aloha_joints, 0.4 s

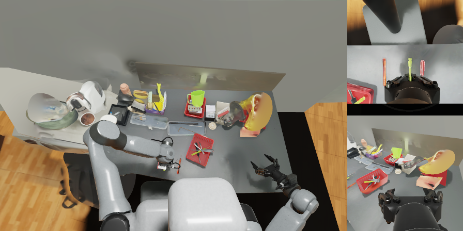R joints 84 -73 -86 116 3 -30 -80, 299 -448 196, 74 32 -59, 39 -92 0, 89. L joints 147 73 -71 -106 22 -6 44, 328 60 19, 1 0 -100, 23 97 0, 7. Camera 50 31 1386, 40 -2 -92, -3 -100 1
[2.574, 1.277, -1.246, -1.849, 0.390, -0.107, 0.770, 0.08, 1.467, -1.280, -1.503, 2.030, 0.053, -0.521, -1.391, 1.00]

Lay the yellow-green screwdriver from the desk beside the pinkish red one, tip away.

[2.611, 1.259, -1.268, -1.832, 0.419, -0.117, 0.789, 0.00, 1.467, -1.280, -1.503, 2.030, 0.053, -0.521, -1.391, 1.00]
